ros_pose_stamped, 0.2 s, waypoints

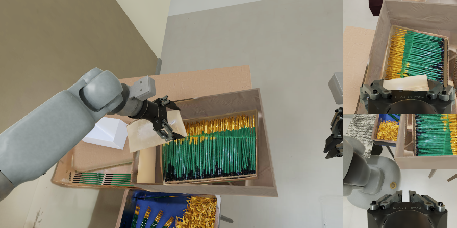R 346 -67 235, -18 31 -93, 97 20 -12, 14. L 430 307 183, 13 -28 -95, -95 -30 -4, 92. Camera 153 3 858, 38 42 -83, 18 -91 -38
right_pose: {position: {x: 0.3462, y: -0.0665, z: 0.2349}, orientation: {x: -0.630, y: -0.754, z: -0.062, w: 0.172}}
right_gripper: {position: 0.0139}
left_pose: {position: {x: 0.4295, y: 0.3072, z: 0.1834}, orientation: {x: 0.794, y: -0.586, z: 0.139, w: 0.076}}
left_gripper: {position: 0.0922}

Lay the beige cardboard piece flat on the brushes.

right_pose: {position: {x: 0.3461, y: -0.0665, z: 0.2349}, orientation: {x: -0.630, y: -0.755, z: -0.062, w: 0.172}}
right_gripper: {position: 0.0148}
left_pose: {position: {x: 0.4153, y: 0.2497, z: 0.1807}, orientation: {x: 0.753, y: -0.639, z: 0.134, w: 0.085}}
left_gripper: {position: 0.0814}
